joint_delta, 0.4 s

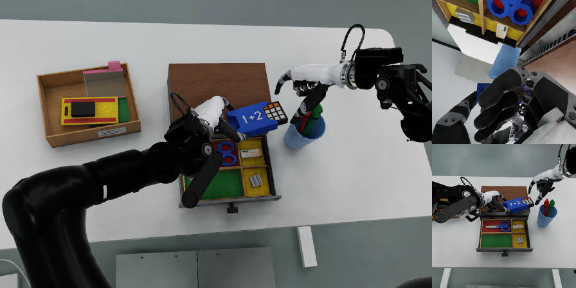R joints 87 -20 2 45 -64 45 -2, 501 -93 175, -38 62 -69, 92 21 -32, 76, tips -45 104 189, -40 194 200, -49 123 148, -68 130 138, -87 137 128. L joints -83 20 10 -83 16 24 27, 468 9 147, 6 -89 -45, 92 22 -31, 66, tips 35 97 188, 36 195 198, 43 125 148, 65 130 140, 85 134 133. Camera 136 203 911, 34 -17 -92, -4 -99 17

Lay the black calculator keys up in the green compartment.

R491496503530508479473497l500500500 L499500501500499501499456t500500500
